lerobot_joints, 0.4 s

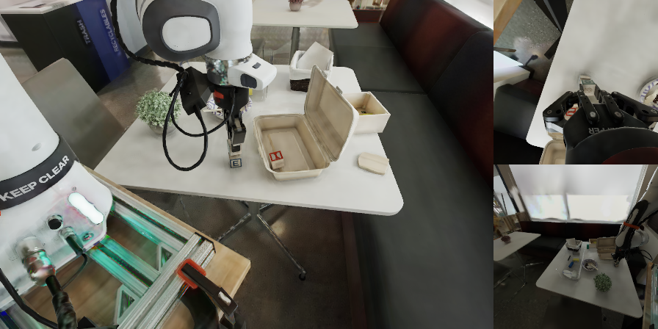R joints -10 15 -6 -160 22 175 5, 332 -127 67, -1 1 -100, 68 73 0, 30. Camera -40 -398 442, 60 38 -70, 51 -86 -2
{"j1.pos": -10.1, "j2.pos": 14.6, "j3.pos": -5.8, "j4.pos": -160.5, "j5.pos": 22.2, "j6.pos": 174.6, "j7.pos": 4.5, "grip.pos": 34}

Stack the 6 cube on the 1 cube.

{"j1.pos": -13.2, "j2.pos": 17.4, "j3.pos": -2.5, "j4.pos": -159.9, "j5.pos": 23.3, "j6.pos": 177.4, "j7.pos": 2.1, "grip.pos": 0}
